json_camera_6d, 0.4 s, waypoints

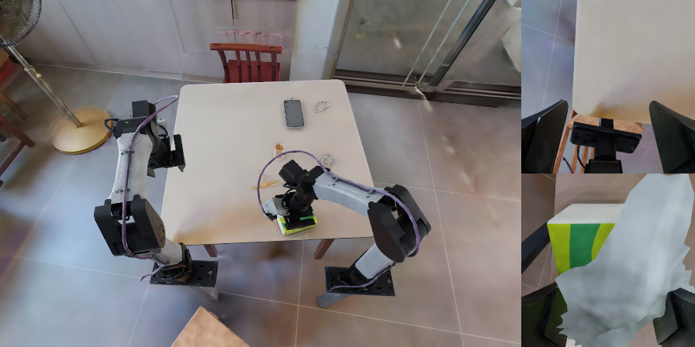R 125 151 938, -27 59 76, -30 -80 52, 70. L -299 -11 873, -5 24 97, 98 -18 10, 86. Camera 920, -1 -51 -86
{"right": {"position": [0.125, 0.151, 0.938], "rotation": [-0.915, 0.092, -0.393, -0.303, -0.801, 0.516], "gripper": 0.070}, "left": {"position": [-0.299, -0.011, 0.873], "rotation": [-0.203, -0.953, 0.227, 0.978, -0.185, 0.101], "gripper": 0.086}}

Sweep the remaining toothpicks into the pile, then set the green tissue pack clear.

{"right": {"position": [0.127, 0.150, 0.936], "rotation": [-0.913, 0.092, -0.399, -0.303, -0.807, 0.507], "gripper": 0.087}, "left": {"position": [-0.300, -0.010, 0.873], "rotation": [-0.202, -0.953, 0.227, 0.978, -0.183, 0.102], "gripper": 0.087}}
